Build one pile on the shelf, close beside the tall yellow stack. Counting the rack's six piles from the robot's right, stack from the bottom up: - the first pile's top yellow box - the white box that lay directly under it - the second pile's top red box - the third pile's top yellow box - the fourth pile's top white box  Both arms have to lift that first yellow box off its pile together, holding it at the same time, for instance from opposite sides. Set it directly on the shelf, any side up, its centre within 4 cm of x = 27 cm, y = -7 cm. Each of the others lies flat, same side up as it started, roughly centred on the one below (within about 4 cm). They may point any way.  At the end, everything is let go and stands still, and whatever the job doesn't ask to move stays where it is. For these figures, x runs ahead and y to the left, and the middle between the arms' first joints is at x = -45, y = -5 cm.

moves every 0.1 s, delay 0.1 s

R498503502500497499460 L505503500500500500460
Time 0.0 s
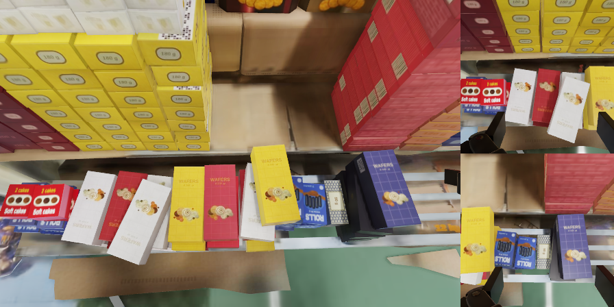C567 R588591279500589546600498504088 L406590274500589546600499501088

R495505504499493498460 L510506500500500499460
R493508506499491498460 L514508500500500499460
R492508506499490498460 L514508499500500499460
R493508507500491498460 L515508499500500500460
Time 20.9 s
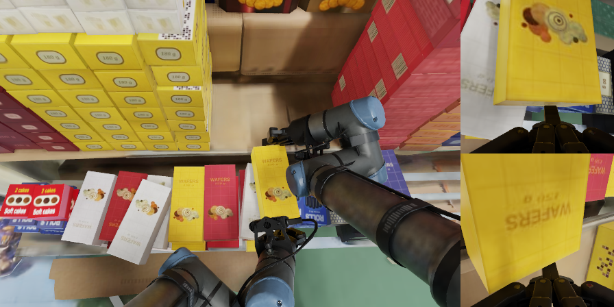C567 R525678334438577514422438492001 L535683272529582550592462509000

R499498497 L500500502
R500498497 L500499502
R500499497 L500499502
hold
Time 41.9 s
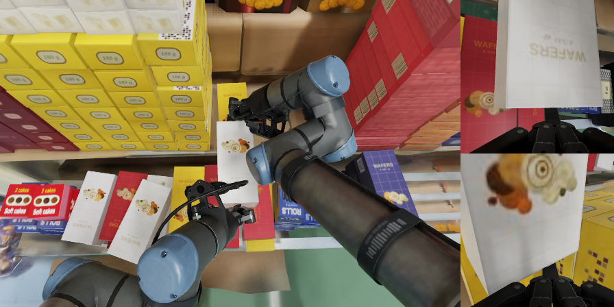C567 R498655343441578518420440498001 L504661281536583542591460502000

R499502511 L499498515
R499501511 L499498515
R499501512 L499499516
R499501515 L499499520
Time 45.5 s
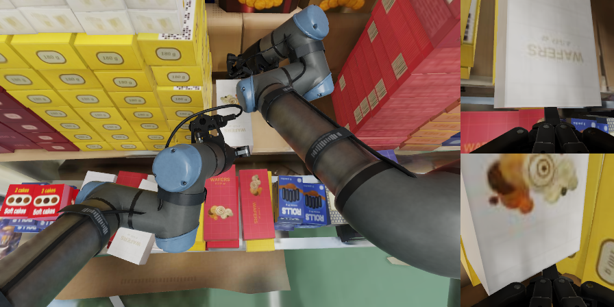C567 R497661383441578518420440499001 L503665321536582545591459501000

R502495501 L500502499
R504489501
R506484500
R504484501
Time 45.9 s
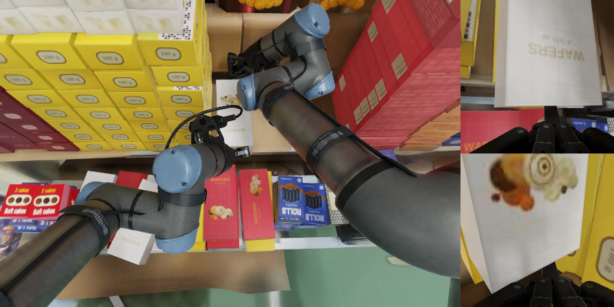C567 R498659383441579517420440499001 L503665320536582545591460501000

R504484501 L500500501
R503483500 L500500503501499500500
R503486500 L500500503
R501492500 L500500508503498500500
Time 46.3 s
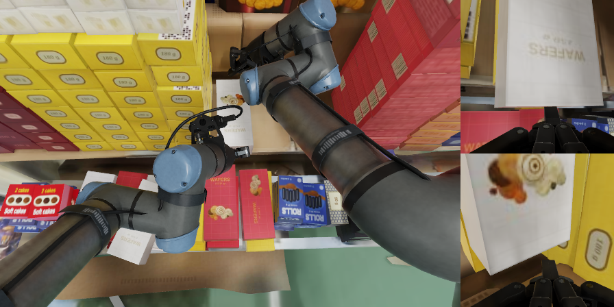C567 R499655383441579517420440499001 L503666321535582545591460502000

R500497501 L500500512505498500500
R500497501 L500501517507497500500
R500498500 L500500518508497500500
L500500518507497500500
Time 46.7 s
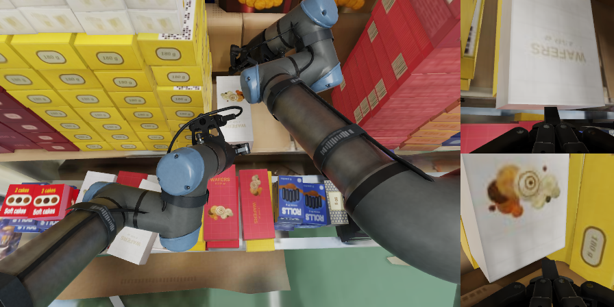C567 R499653383441579518420440499001 L503666325534579551591459502000

L500500517507497500500
R500494494 L500496505504498500500
R501490488 L501491493
R501477470 L501478471
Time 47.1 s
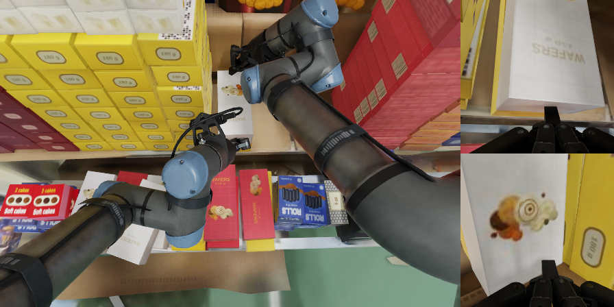C567 R500653382441579518420440499001 L503665329532575558591459502000

R501468457 L502467457
R500474466 L501474466
R500487486 L501487485
hold
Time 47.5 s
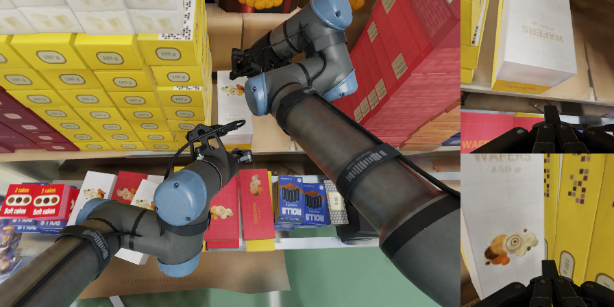C567 R500644371440578518420440498001 L503657317532575558591459502000

hold
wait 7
L498505493
L494520475497501500500
L488538447494503500500
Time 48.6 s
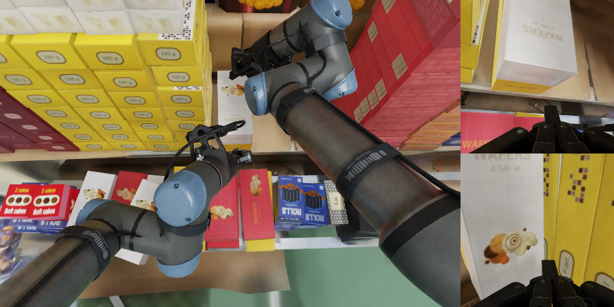C567 R500644371441578518420440499001 L503658316532575558591459502000

L483551422491505499500
L481554403490506498500
L482550397490505498500
L485541399490505498500
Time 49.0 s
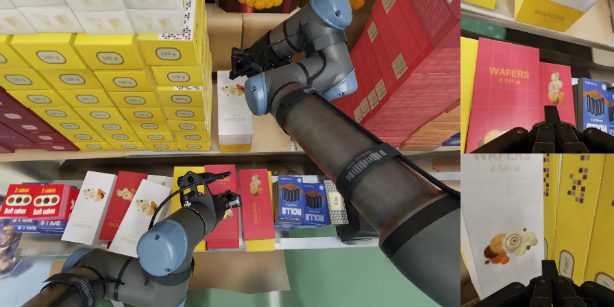C567 R500644371441578518420440499001 L497675288536580547591458501000

L489530415492504498500
L493517443495503498500
L497508474
L499502494
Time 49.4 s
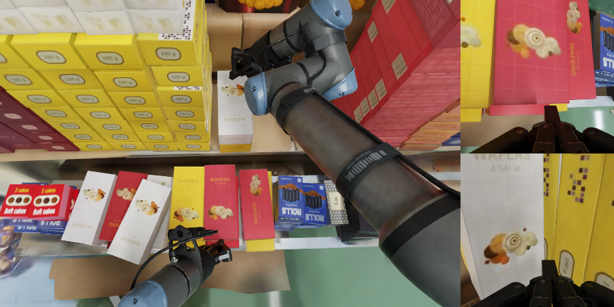C567 R500644371441578518420440499001 L493685261540583538590456501000

hold
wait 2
R498501496
R494501484
R489502466
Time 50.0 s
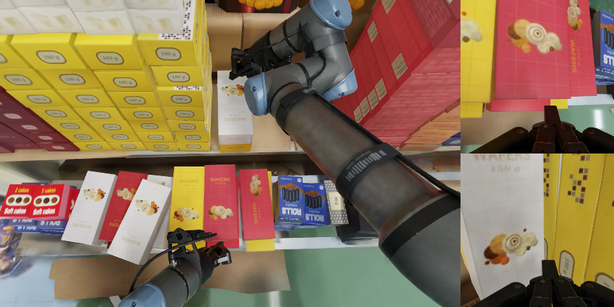C567 R499645370441579517420440499001 L493685260540583538590456501000

R485500448
R484503435
R486504425
R490506419
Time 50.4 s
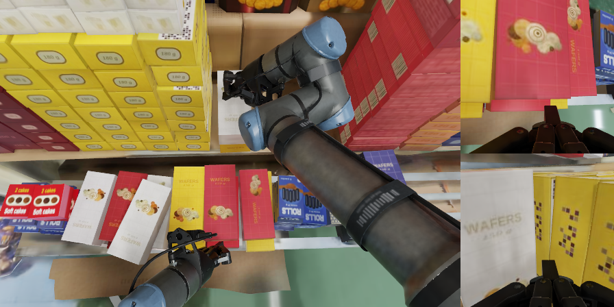C567 R494646351441579517420440499001 L493685260540583538590456501000

R495507418
R500508423
R504508433
R505507447
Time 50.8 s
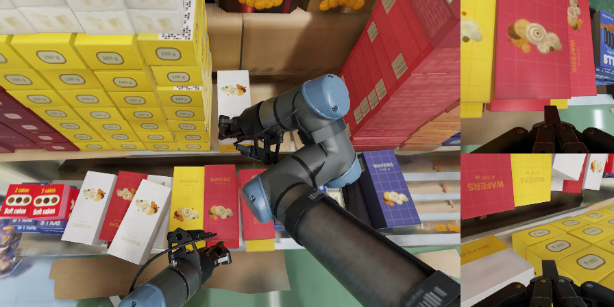C567 R493650323441579517420440499001 L493685260540583538590456501000

R504504465
R502501484
R501498496
hold
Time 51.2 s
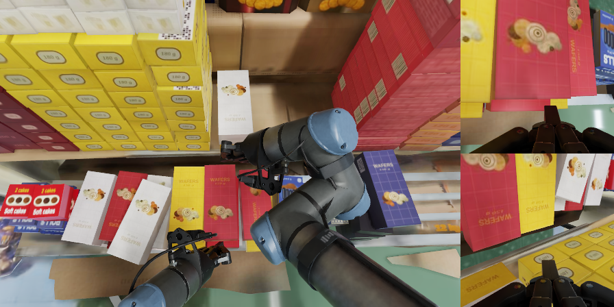C567 R494652311441579517420440499001 L493685260540583538590456501000

hold
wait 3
R497507504
R491528514
R485555524
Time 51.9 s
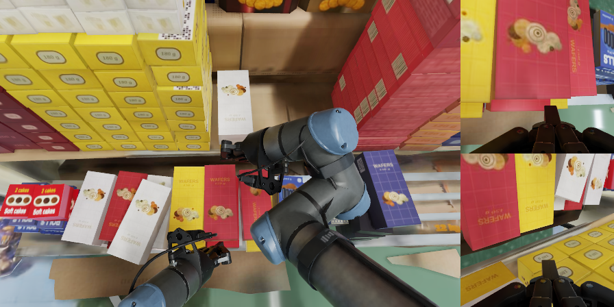C567 R493653312441578518420440498001 L493685260540583538590456501000

R483574528
R485575524
R490556516
R496529507
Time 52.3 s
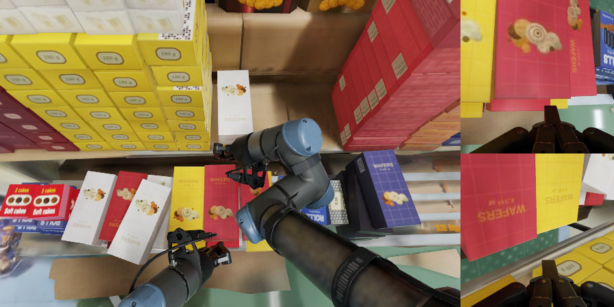C567 R488676321440578518420440498001 L493685260540583538590456501000

R500508501
hold
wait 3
R500505502 L500505500
R499509505501500499500 L500509501
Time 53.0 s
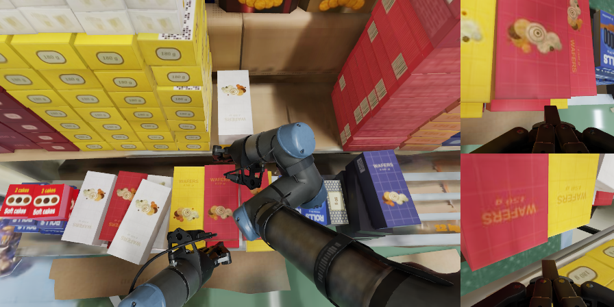C567 R487680322441578518420440499001 L493686260540583538590456501000

R499513507 L500513501
R500513507 L500513501500500499500
R500510504 L500510500
R500509503 L500509500
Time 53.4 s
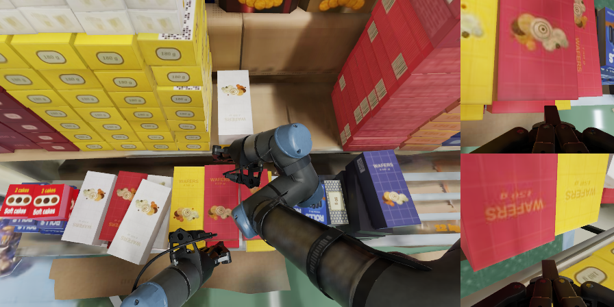C567 R487684324441579518420441498001 L493690261541583538590456501000

R499509501 L501507501
R499511501 L500509501
R500507500 L500506501
R500507500 L500506501
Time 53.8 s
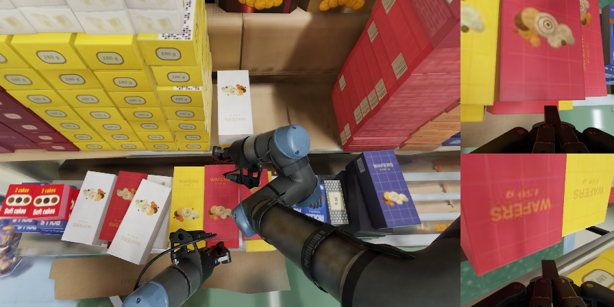C567 R487687325441579518420440498001 L493693261541583538589455501000

R500506500 L500505501
R500508500 L500506501
R500508500 L500506501
R500507500 L501505501
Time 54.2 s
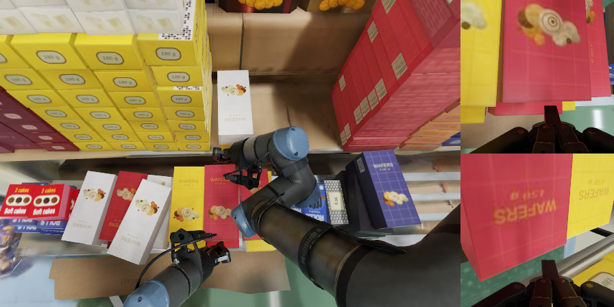C567 R487689325441579519420440498001 L493695261541583538590455501000

R500506500 L501504501
R500505500 L500503501
R500506501 L500504501
R500505501 L500504501
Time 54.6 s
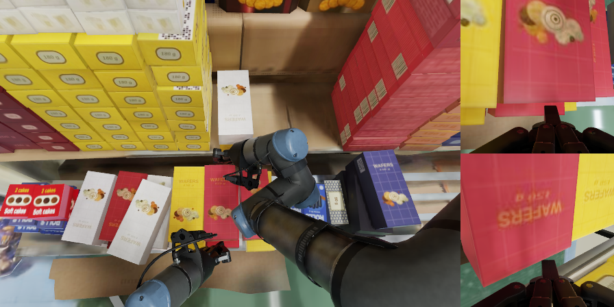C567 R487690325441579518420440498001 L493696261541583538589455501000

R500505501 L500504500
R500504500 L500503500
R500505500 L500503501
R500504500 L500503501
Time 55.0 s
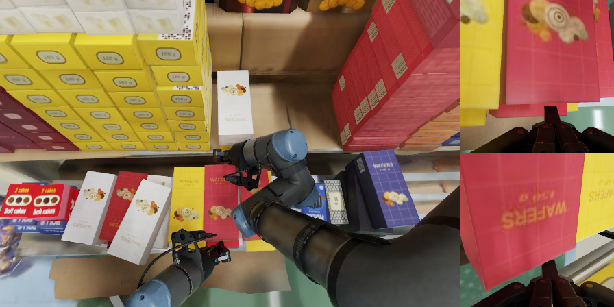C567 R487692325441579518420440498001 L493697261541583538590455501000

R500504500 L500502501
R500502500 L500501501
R500502499 L500499502
L500499503
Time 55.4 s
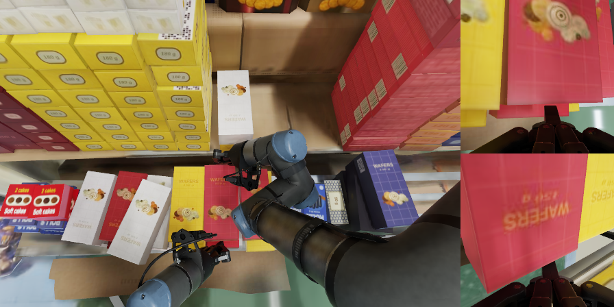C567 R487692325441579518420440498001 L493698261541583538590455501000

L500499503
R500500499 L501499503
R500500498 L501499503
R500500497 L500498503
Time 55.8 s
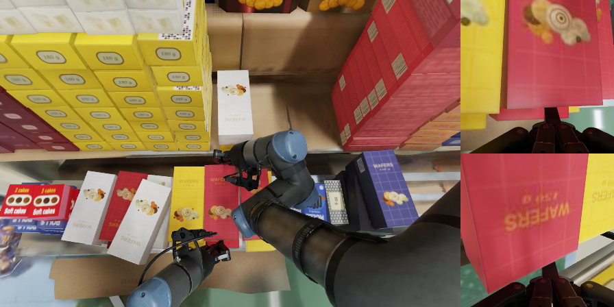C567 R487693325441579518420441498001 L493698262541583538590455501000

R500499498 L500498503
R499499498 L500498503
R499499498 L500498503
R499500498 L500498503
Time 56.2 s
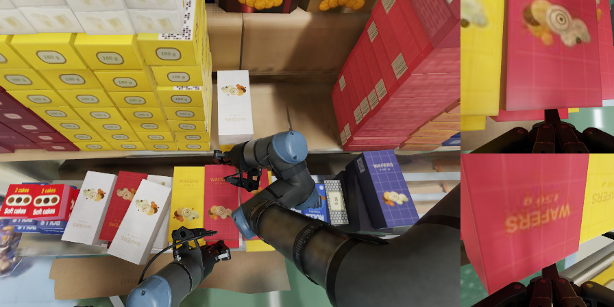C567 R487692324441579519420441498001 L493698262541583537590455501000

L500498503
L500498503
L500498503
L500498503
L500498503
R501490497 L502488502
R503479496 L504477501
R507460496 L508457501
R510450496 L510446501
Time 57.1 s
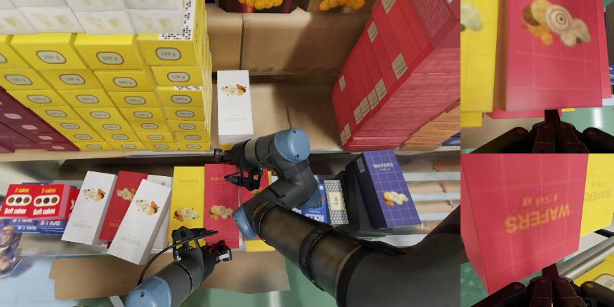C567 R488687324441579519420441498001 L494693262541583537590455501000

R513440497 L513436502
R513439498 L514435502
R514438500 L515434504501499500500
R513438501 L515433505
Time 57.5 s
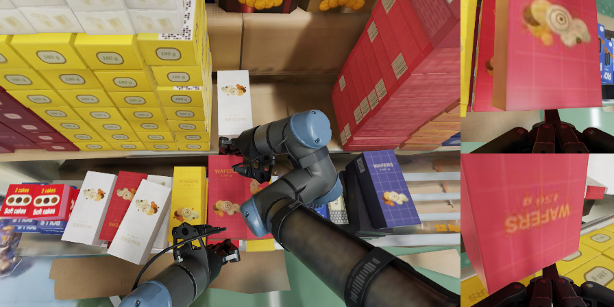C567 R493667323441579519420441498001 L498672261541583537590455501000

R512441511 L513437515
R510445521499499501500 L512441525
R508457526 L509453530
R506466522 L507462526501499501500
